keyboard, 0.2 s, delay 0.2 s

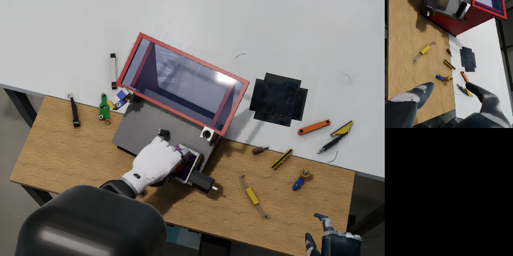R 248 1096 275, -27 60 75, 27 -70 66, 41, tips 1 85 169, 1 144 182, -12 97 120, -32 101 120, -51 103 119. L -29 1203 447, 32 92 25, 61 -40 69, 56, tips -14 101 158, -15 173 161, 5 116 106, 20 117 104, 41 119 105. Camera 1315, 0 91 41, 100 0 0

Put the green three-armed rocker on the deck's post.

R> x2 L> r4 s4 z6 thumb 0 -1 0
